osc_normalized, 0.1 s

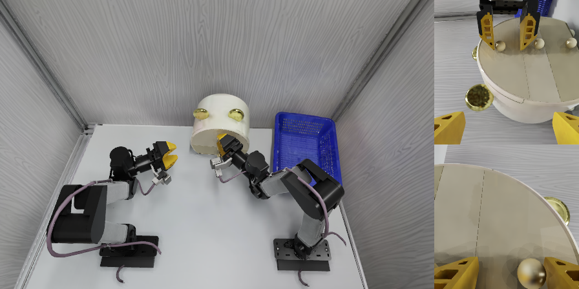R 358 -4 176, 72 69 2, -5 2 100, 51. L 298 164 184, 45 -89 -5, -1 5 -100, 70. Camera -103 18 930, 51 -1 -86, 2 -100 3

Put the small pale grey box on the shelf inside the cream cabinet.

[-0.019, -0.016, 0.011, 0.004, -0.009, -0.001, -0.11, 0.000, 0.000, 0.000, 0.000, 0.000, 0.000, -0.49]
